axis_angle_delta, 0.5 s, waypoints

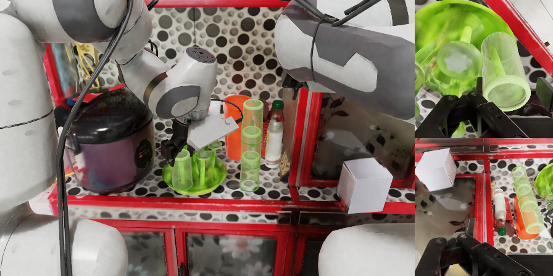R 354 -177 407, 49 0 -87, 2 100 2, 87. L 533 127 125, 20 21 -96, -72 70 1, 64. Camera -308 -6 738, 84 6 -54, 5 -100 -2

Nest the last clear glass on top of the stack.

right gripper: 8.7
left position: 0.7 -0.1 -0.5; rotation: -0.27 -0.96 0.10 0.5
